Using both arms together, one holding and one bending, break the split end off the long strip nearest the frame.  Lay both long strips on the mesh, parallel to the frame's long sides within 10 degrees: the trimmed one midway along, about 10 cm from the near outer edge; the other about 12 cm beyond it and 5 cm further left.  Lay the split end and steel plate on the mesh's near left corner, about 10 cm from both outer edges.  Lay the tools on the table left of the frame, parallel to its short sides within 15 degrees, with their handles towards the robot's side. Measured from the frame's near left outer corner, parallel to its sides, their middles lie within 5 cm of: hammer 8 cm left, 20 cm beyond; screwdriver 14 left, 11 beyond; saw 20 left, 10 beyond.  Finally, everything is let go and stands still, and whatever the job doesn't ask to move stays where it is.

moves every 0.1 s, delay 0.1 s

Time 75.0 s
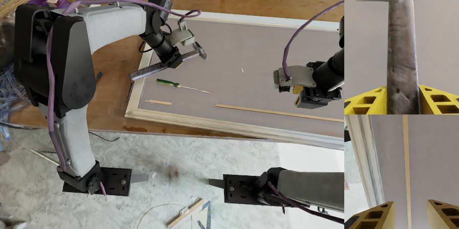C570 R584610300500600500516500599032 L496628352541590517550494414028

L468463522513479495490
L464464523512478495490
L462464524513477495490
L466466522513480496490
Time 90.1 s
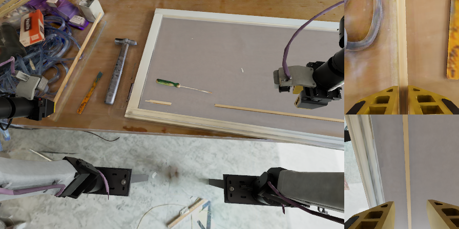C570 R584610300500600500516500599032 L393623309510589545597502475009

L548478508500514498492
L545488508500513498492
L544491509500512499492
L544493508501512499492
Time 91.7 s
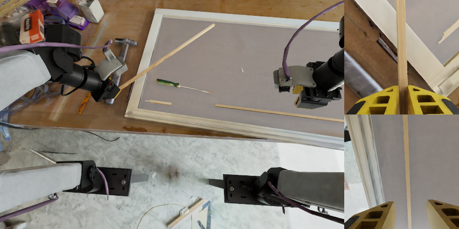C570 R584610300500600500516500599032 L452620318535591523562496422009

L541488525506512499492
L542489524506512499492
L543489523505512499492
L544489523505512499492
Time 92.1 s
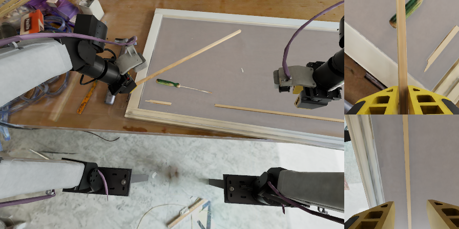C570 R584610300500600500516500599032 L466620322539590518549496413009

L544489523505512498492
L544489522505512498492
L545490521504513498492
L546490521504514498492
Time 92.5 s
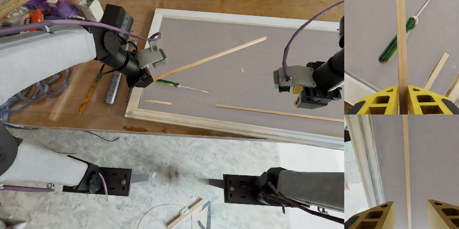C570 R584610300500600500516500599032 L480619327541590514537497407009

L546490518503514498492
L545491516503515498492
L546492514502515498492
L546492513502516498492
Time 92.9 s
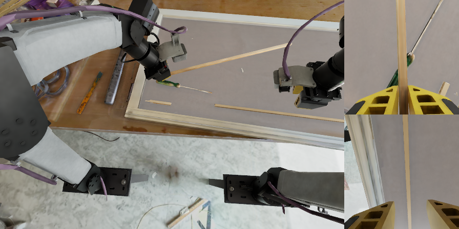C570 R584610300500600500516500599032 L494619332543590509523499403009

L547493512501516498492
L547493511500517498492
L547493510500517497492
L546493508500517497492
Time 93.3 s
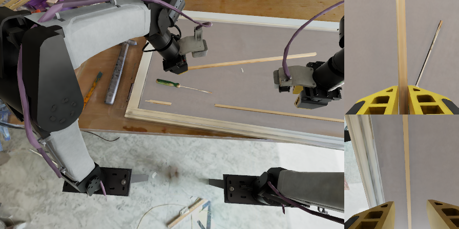C570 R584610300500600500516500599032 L509618337543590504508500400009

L545499506499517498492
L544504505498517498492
L542509504498516498492
L529519500497513498492
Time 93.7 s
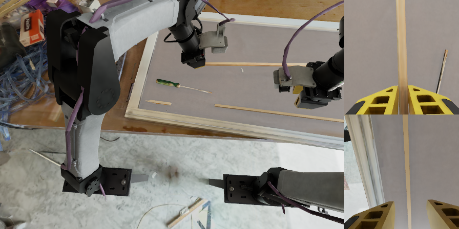C570 R584610300500600500516500599032 L524620341544590498493501400009

L518524497497509498492
L510524497498506498492
L509520499499505497492
L509514501500504497492
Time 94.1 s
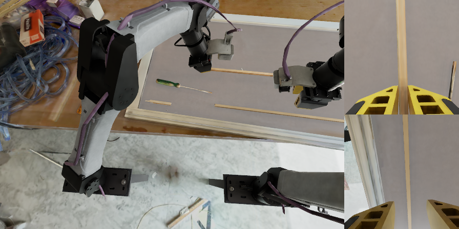C570 R584610300500600500516500599032 L527627341542590494487499401009

L508514500500504496492
L508513500500503496492
L507513499500503496492
L507511500500503496492
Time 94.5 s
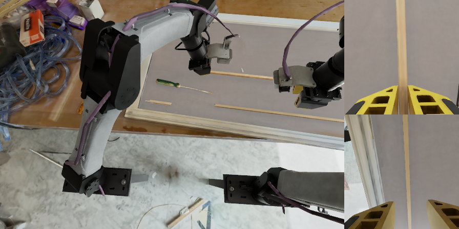C570 R584610300500600500516500599032 L527631341542590493487499401009

L508511500500503496492
L508511500500503496492
L507512500499503497492
L506511499499503497492
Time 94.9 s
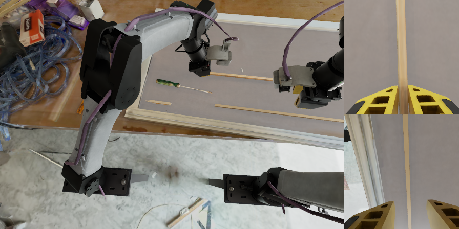C570 R584610300500600500516500599032 L527633341543590494486500401009

L506508499499503497492
L505505499499502497492
L505504498499502498492
L505504498499502498492
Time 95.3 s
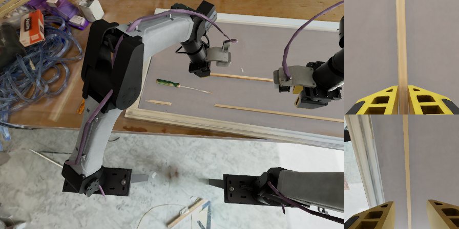C570 R584610300500600500516500599032 L528635341543590494486500401009

L505504498499502498492
L504504498499502498492
L504502499
L502501499
L502499500
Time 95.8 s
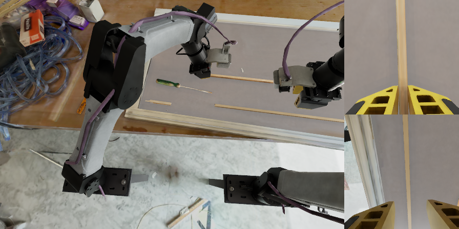C570 R584610300500600500516500599032 L529636340544589492485499401009

L501498501
L501498501
L501498501
L501498501
L501498501
L500498501
L500498501
L500498501
L500498501
L500498501
L500498501
L500498501
L500498501
L500498501
L500498501
L500498501
L501498501500500500523
L500498501500500500523
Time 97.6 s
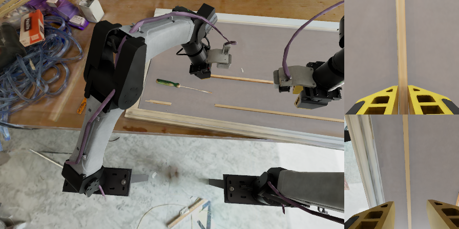C570 R584610300500600500516500599032 L529636340545589492484499401013

L500499500500500500518
L498503498
L497504498
L497504498
L497494498
L497485498
L493471498
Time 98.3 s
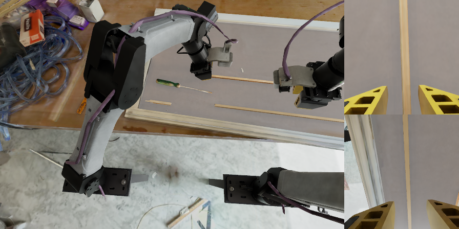C570 R584610300500600500516500599032 L529634341545589492484499401030

L489459498501501502500
L476463495502502504500
L463466493503503506500
L455471493504503507500
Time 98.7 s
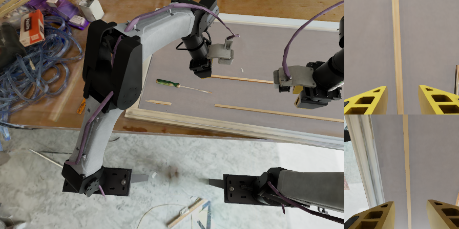C570 R584610300500600500516500599032 L527628338543590490482497402030

L448480495504503509500
L446490495504503510500
L446495493504504510500
L448496493505505510500
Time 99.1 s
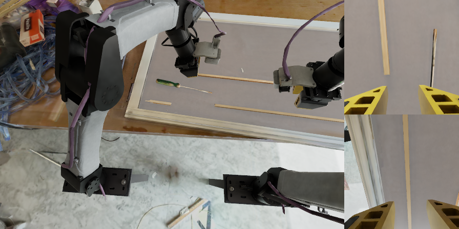C570 R584610300500600500516500599032 L512625336536593489480496402030

L454493495506505509500
L461491497506504508500
L467491498506504507500
L475492499505503505500
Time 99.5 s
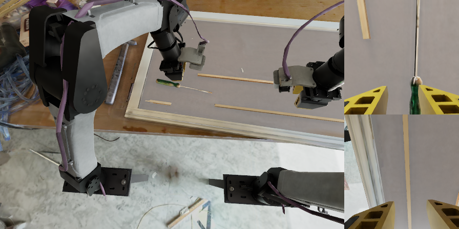C570 R584610300500600500516500599032 L501626334529595490476497403030

L477492499504502505500
L479492500504501504500
L480492500504501504500
L480491500503501504500
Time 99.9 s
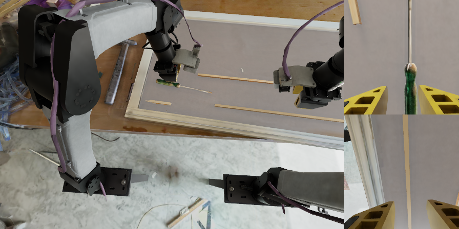C570 R584610300500600500516500599032 L497626333526596490474497403030

L481491500504501503500
L481492499503501503500
L481492498503500504500
L485491501504500503500
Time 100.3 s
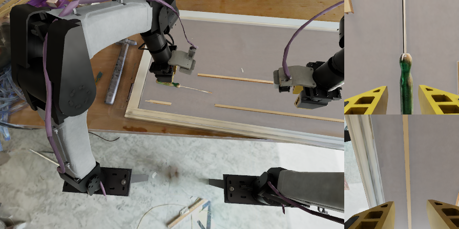C570 R584610300500600500516500599032 L494626333525596490473497404030

L487491501503500503500
L489491501503500502500
L490491501503500502500
L491491501503500502500
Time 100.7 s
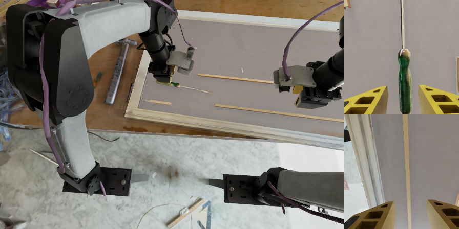C570 R584610300500600500516500599032 L493626333524597491473498404030

L491491501503499502500
L492492501
L494495500
L497500499
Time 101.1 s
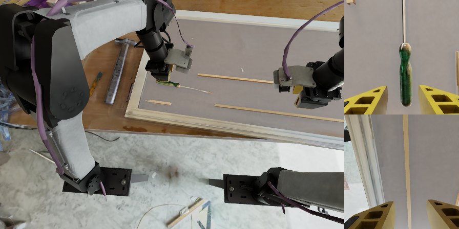C570 R584610300500600500516500599032 L491623334523597494473501404030

L499503497
L500503497
L500502498
hold
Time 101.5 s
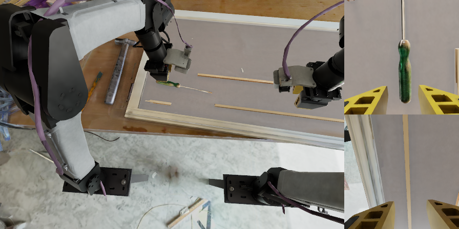C570 R584610300500600500516500599032 L490624333522597494473500404030

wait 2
L501503500500501500507
L501506500500501500507
L501509500
L501512500
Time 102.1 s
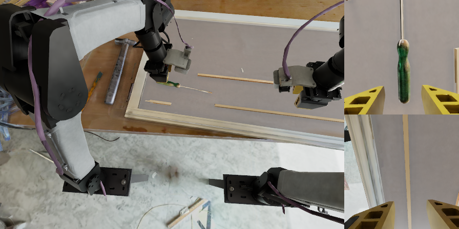C570 R584610300500600500516500599032 L490625333522597493473499404037

L502510502
L503511503
L503511504
L502513503
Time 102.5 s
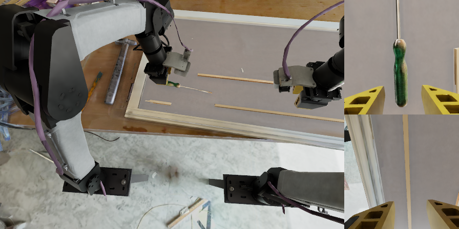C570 R584610300500600500516500599032 L490627332522597493473499404037

L502514503
L503514503
L503515504
L503515504
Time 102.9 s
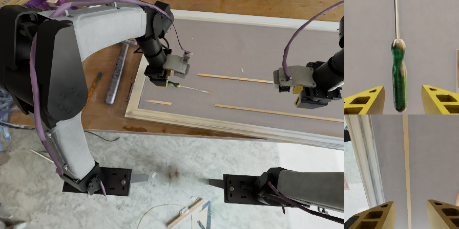C570 R584610300500600500516500599032 L490629332522597493473499404037

L502516503
L502517503
L502519503
L502519503
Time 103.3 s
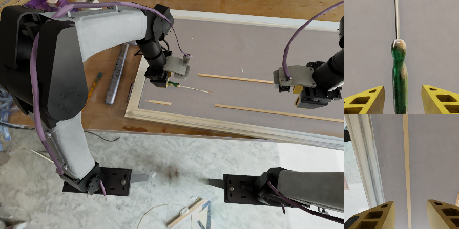C570 R584610300500600500516500599032 L490631332522597494473500404037

L502520503
L502520502
L502518502
L502515502
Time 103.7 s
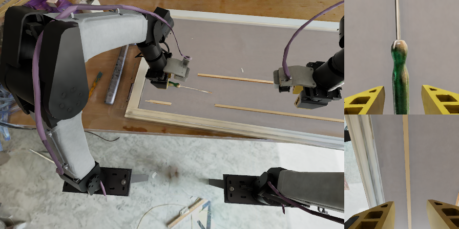C570 R584610300500600500516500599032 L490633332523597494473501404037

L502513502
L501513502
L501513501
L501513501
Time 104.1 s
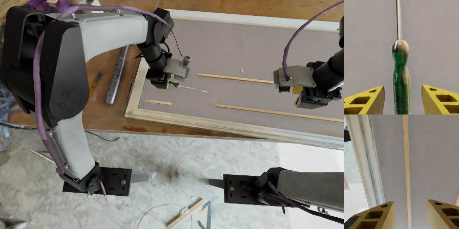C570 R584610300500600500516500599032 L490634332523597495473501404037

L501511500
L501506500
hold
hold
